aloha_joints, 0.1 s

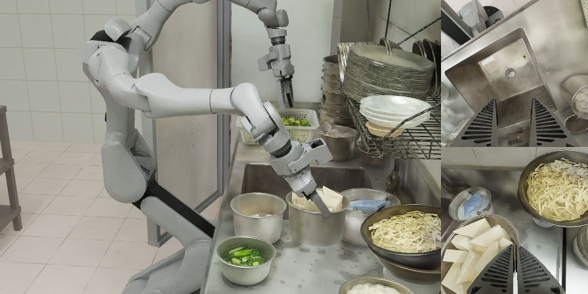R joints -9 -61 -62 -51 40 -54 53, 681 -500 212, 51 26 -82, 27 -95 -13, 4. L joints -55 -5 -161 -78 34 -32 54, 588 267 292, 18 -20 -96, 44 89 -10, 69. Camera 528 -1768 851, -9 93 -34, 99 10 0
[-0.955, -0.096, -2.813, -1.355, 0.599, -0.564, 0.937, 0.58, -0.165, -1.069, -1.085, -0.889, 0.691, -0.949, 0.927, 0.03]

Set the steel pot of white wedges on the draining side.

[-0.955, -0.096, -2.813, -1.355, 0.599, -0.564, 0.937, 0.60, -0.234, -1.038, -1.077, -0.796, 0.712, -0.850, 0.907, 0.00]
